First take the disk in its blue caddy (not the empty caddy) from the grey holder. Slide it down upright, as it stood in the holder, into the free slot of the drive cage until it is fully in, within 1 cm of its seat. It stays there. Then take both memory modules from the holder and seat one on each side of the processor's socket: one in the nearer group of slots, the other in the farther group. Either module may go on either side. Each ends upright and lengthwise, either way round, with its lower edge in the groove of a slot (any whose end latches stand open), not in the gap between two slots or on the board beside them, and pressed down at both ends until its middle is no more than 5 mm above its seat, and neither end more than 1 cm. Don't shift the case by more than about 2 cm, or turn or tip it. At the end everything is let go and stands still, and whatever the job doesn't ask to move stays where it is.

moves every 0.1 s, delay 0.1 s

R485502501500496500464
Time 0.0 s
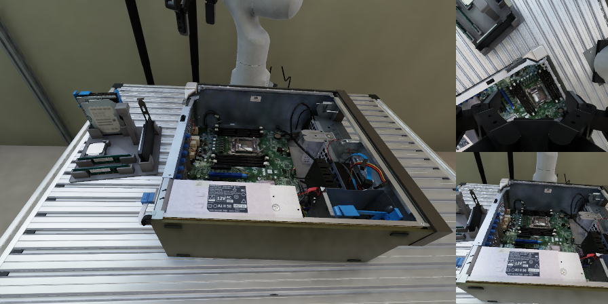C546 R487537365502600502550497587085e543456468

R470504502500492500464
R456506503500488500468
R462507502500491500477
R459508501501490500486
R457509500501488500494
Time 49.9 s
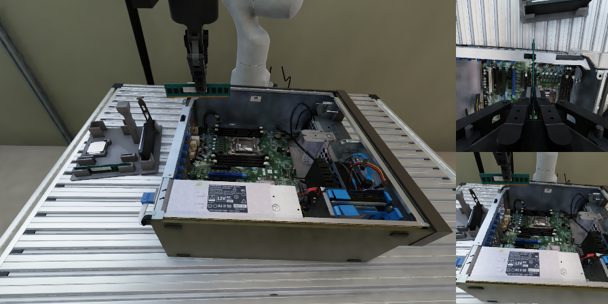C546 R491555340503600502494498600004e531448442

R534500495498504501496
R534506495497504501496
R534513495497504501496
R538519494497504501496
R529515494498503501496
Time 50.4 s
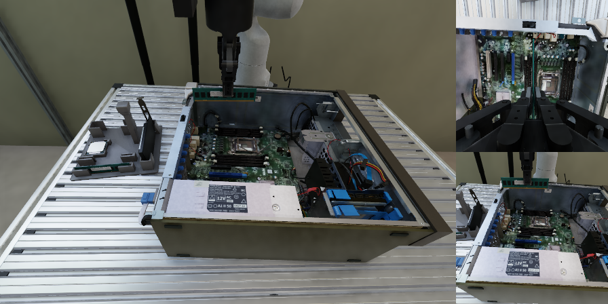C546 R506558341504600502497498600004e533448445

R525522493498503501496
R520529492497503500496
R520538491497504500496
R516532491498503500496
R512536491
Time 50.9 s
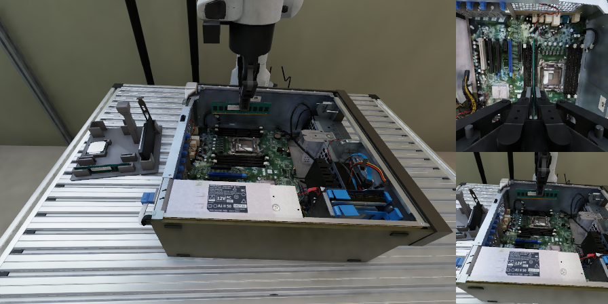C546 R514568342503600501499499600004e533448443

R509540489
R507546488
R506538489
R506539489
R504537488
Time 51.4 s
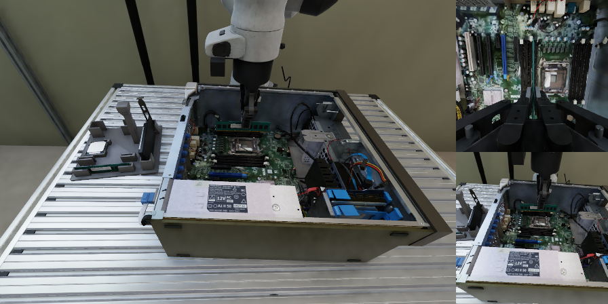C546 R515582342503600501499499600004e530447434

R504536487
R503533488
R502529488
R501525488
R501521488
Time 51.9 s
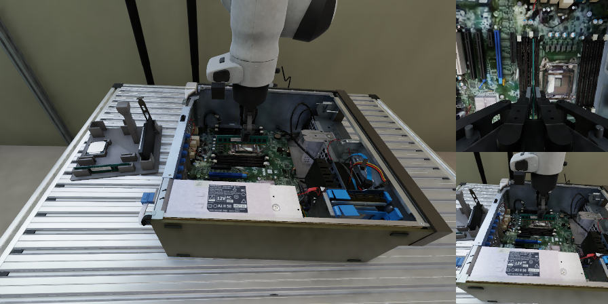C546 R516592342504600501500499600004e527448424

R501517489
R500515489
R500513489
R500513489
R500513489
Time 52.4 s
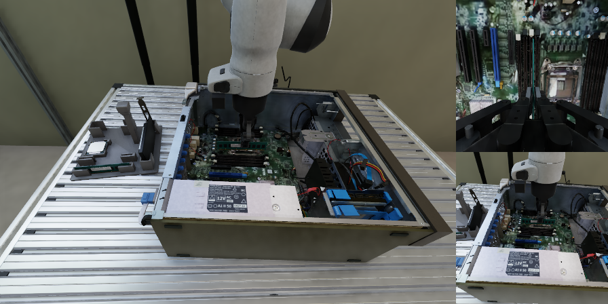C546 R517596342504600501500499600004e525449419

R499512489
R499509489
R499507489
R499505489
R499504489
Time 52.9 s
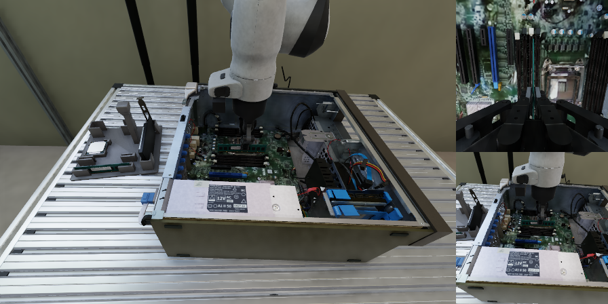C546 R517598342504600501500499600004e524449417

R499504489
R499504490
R500503492
R500502494
R500501496
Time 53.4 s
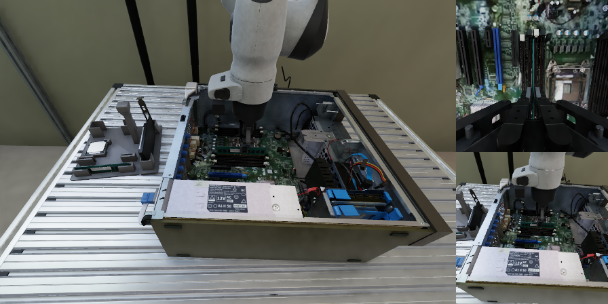C546 R516599340503600500500500600004e523450415

hold
hold
hold
R500499502
R500499502
R500499502
R500499502
R500499502
R500499502
R500499502
R500499502
R500499502
R500499502
R500499502
R500498501
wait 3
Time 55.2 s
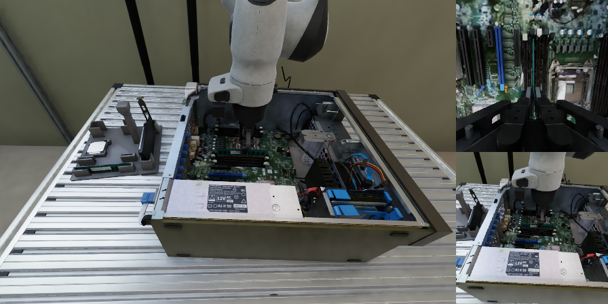C546 R516599339503600500500500600004e523450414

hold
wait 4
R500504500
R500507499
R500508499
R500507498
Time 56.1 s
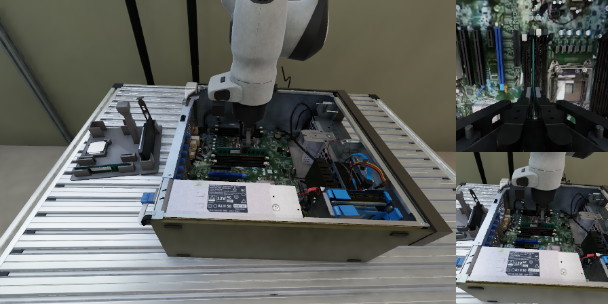C546 R516599340503600500500500600004e523450414

R500507497
R499507497
R499506497
R499506497
R499506497
R499505497
R499503497
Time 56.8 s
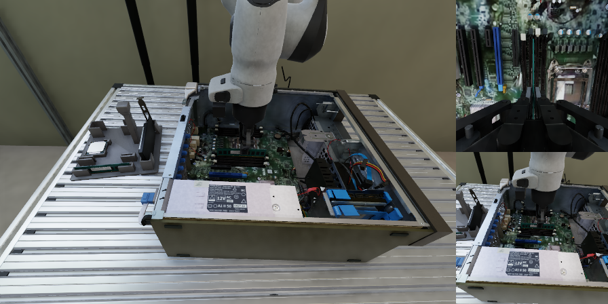C546 R517600340503600500500500600004e523450413

R499501497
R499499496
R499499497
R499499498
hold
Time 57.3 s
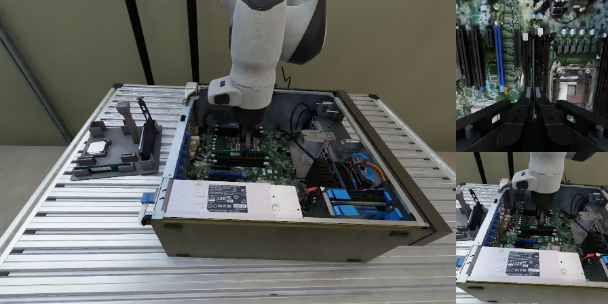C546 R516601339503600500500500600004e522451412

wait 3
R500503502
R500505502
R501505502
R501504501
R501502500
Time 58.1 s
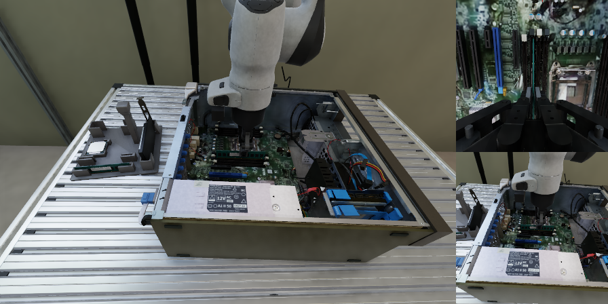C546 R516602339503600501500499600004e522451411

hold
hold
hold
hold
hold
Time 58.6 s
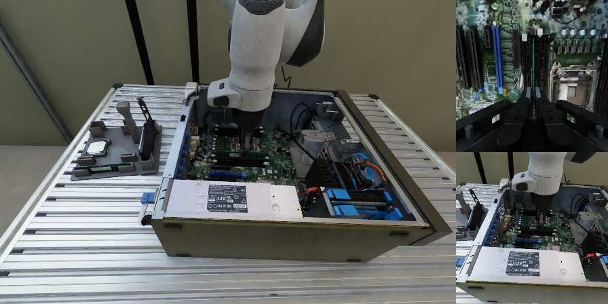C546 R516602339503600500500500600004e521451411

R501503500
R501505499
R501505499
R501504500
R501502500
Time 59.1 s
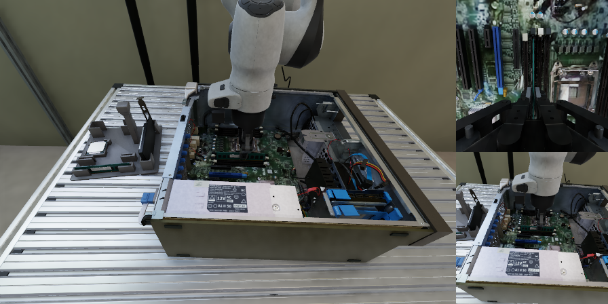C546 R516603339503600500501500600004e521452410

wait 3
R499501500
hold
R497501500
R496501500
R497502500
R497503501
R497506502
R497509503
R497512504
R497515506
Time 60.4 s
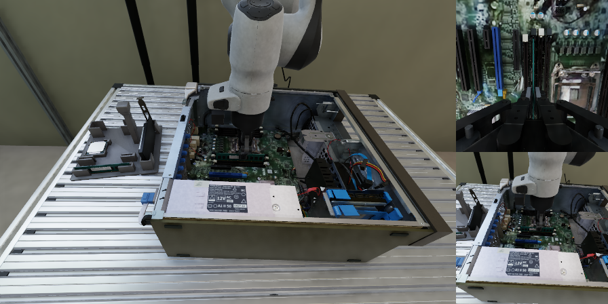C546 R516604339503600500500500600004e521452409

R498516506
R498516506
R498515506
R499508504
R500500502
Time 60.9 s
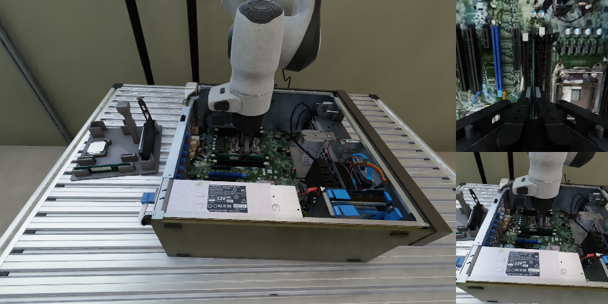C546 R516605339502600499500501600004e520452408

hold
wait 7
R500500502501500499514
R500500502501500499506
R500500502501500499505
hold
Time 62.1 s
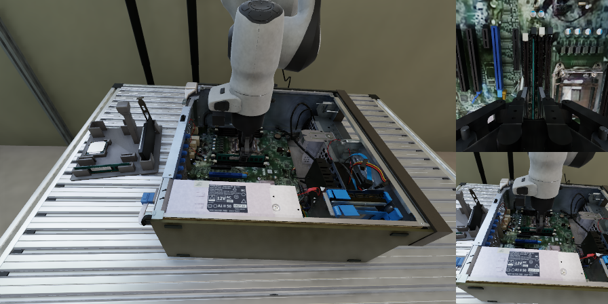C546 R516605339503600499500501600010e520452408

R500499502
hold
hold
hold
hold
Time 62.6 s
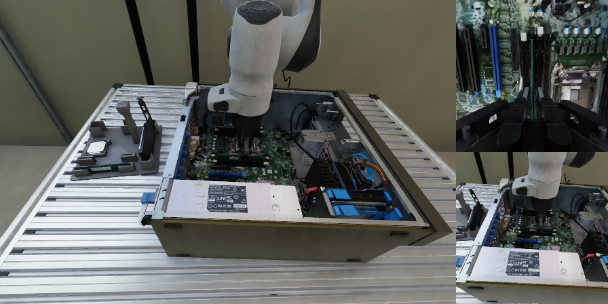C546 R516605339503600500501500600010e520452408

hold
hold
R500493500
R500486500
R500472500
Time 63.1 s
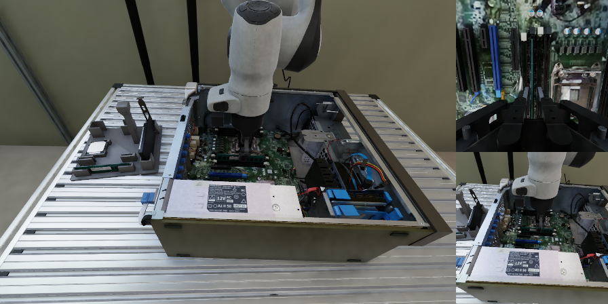C546 R516605339504600500500499600010e521452410

R500460500
R499441499
R498428500
R491419500
R485416501498499502500
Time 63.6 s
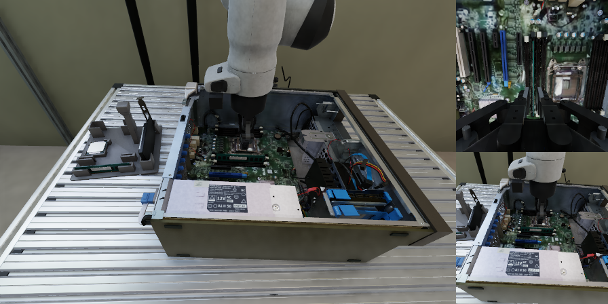C546 R516587338505600502500498600010e526449423

R470423501498498502500
R456431500498498502500
R448451499
R446469499499498502500
R446482498501497502500
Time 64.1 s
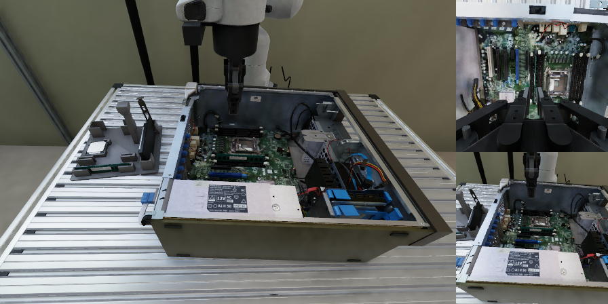C546 R503563337505600499498501600010e531447439

R460492498501498502500
R460497496502498502500
R457500494502497503500
R451502494502497503500
R458503494502498502500
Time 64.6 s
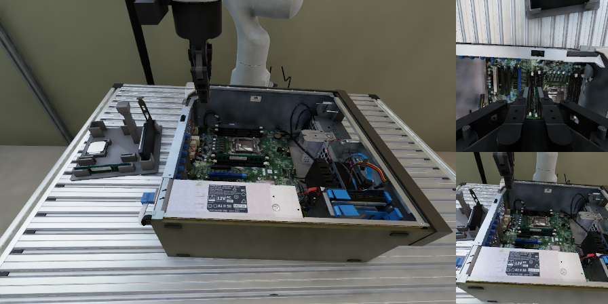C546 R488559337504600499495502600010e529447438

R456503494502498502500
R454504493502498502500
R448503493502497503500
R457504494502498503500
R455504494502498502500
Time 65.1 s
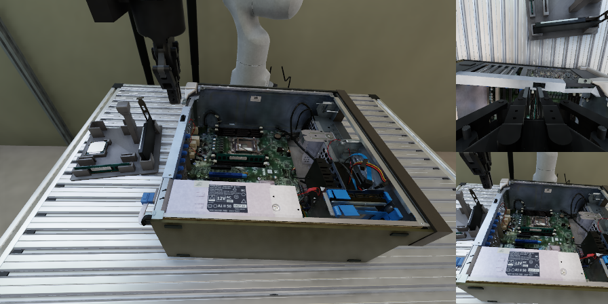C546 R475559335504600499493502600010e524447432

R454504493502498502500
R448504493502497503500
R456504494502498503500
R454504494502498503500
R453504494502497502500
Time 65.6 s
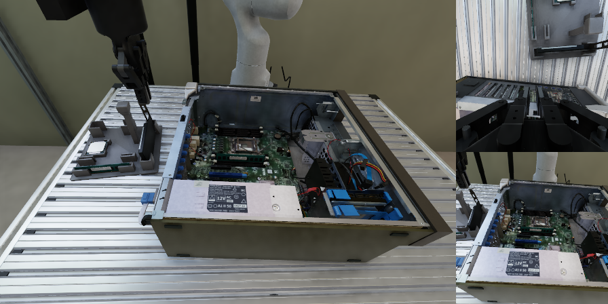C546 R460559334503600498490502600010e519448426

R448504493502497502500
R456504494502498502500
R454505494502498502500
R452506493502498503500
R448506493502497503500
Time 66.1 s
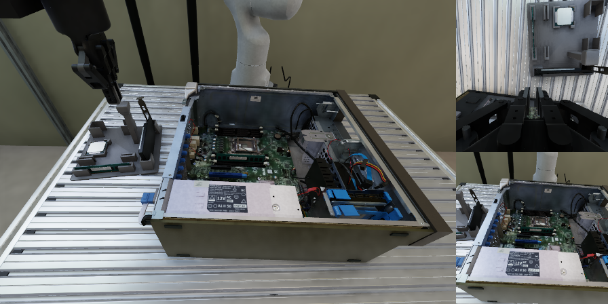C546 R446559332503600498487502599010e513450420

R456506494503498502500
R458516494503498502500
R459525494503498502500
R458533494502498502500
R466543494
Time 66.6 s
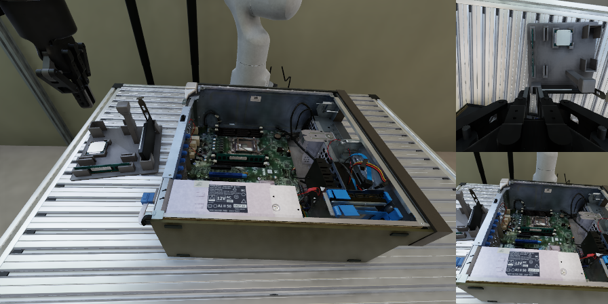C546 R433562331502600499484501599010e506453413

R473550493
R482554493
R488542493
R491542493
R492543494
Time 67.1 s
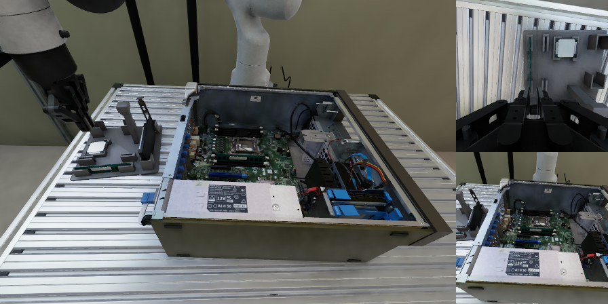C546 R427579331502600501483499599010e498459404

R493545495
R494540496
R495538497
R496534497
R496530496
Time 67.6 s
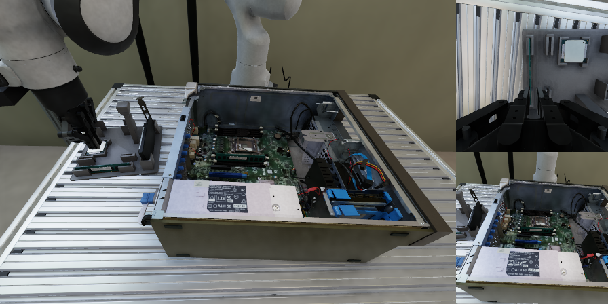C546 R426591330502600502483499599010e495463399

R497526497
R497522497
R497519496
R497517496
R498516496
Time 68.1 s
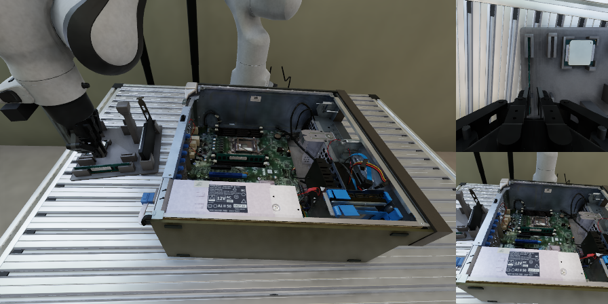C546 R426598330502600502483498599010e492466396

R498516496
R498516496
R497513496
R497511496
R497508496
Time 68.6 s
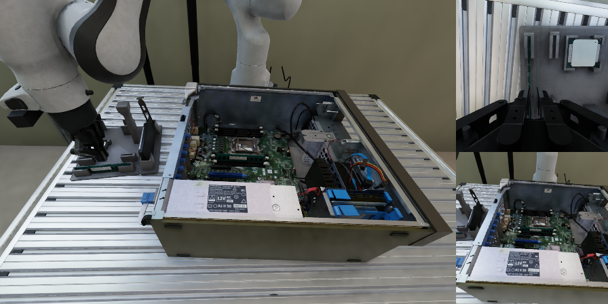C546 R426602331502600502483498599010e491467395

R497506496
R497505496
R497505495
R498505497
R500505498
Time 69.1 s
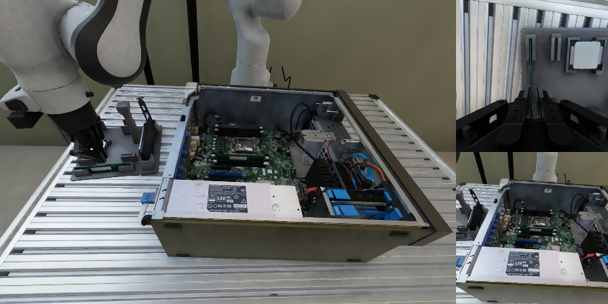C546 R425602330501600501483500599010e491468395

R500503500
hold
hold
hold
hold
R501499501
R501499501
R501499501
R501498500
R501498500
R501498500
R501498500
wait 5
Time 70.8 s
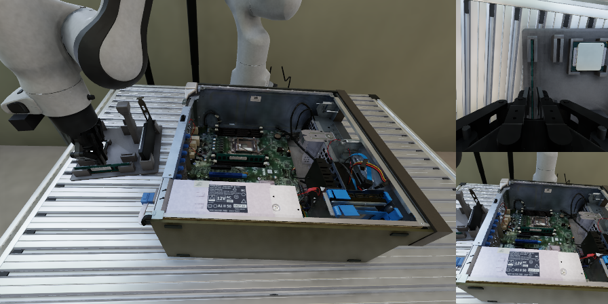C546 R425603329500600500484500599010e490468394

hold
hold
hold
R500505500500500500515
R500508500500499500515
R500511499500499500512
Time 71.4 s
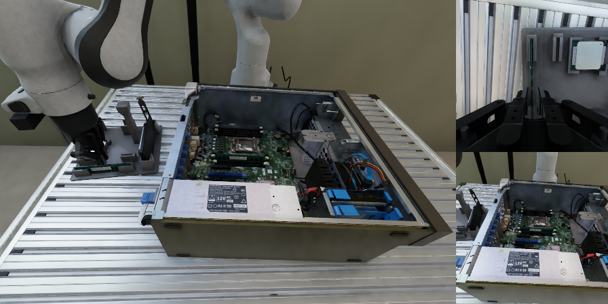C546 R425603330500600500484500599018e490468395

R499513498
R498515498
R497517497
R497518497
R496515497
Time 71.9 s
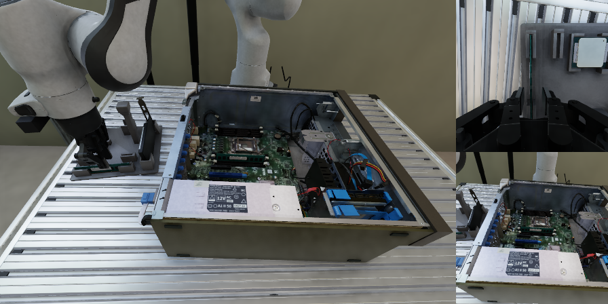C546 R427606330501600500483500599025e490468394

R496512496
R495509496
R495508496
R495507496
R495507496
R495507497
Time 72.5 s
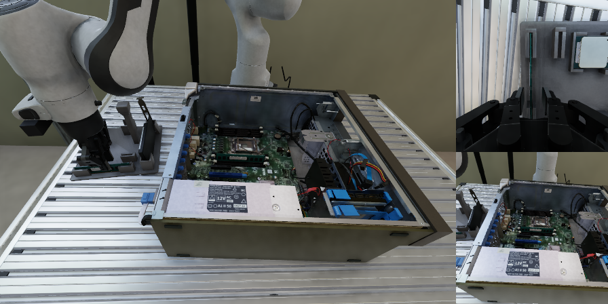C546 R427607330500600500483500599025e489469393

R495506497
R496504497
R497501497
R498499498
hold
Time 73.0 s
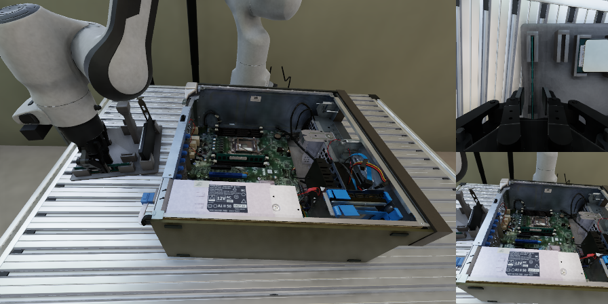C546 R426609329500600500483500599025e488471392

hold
R501499501
R502499502
R502499502
R502499502
R502499501
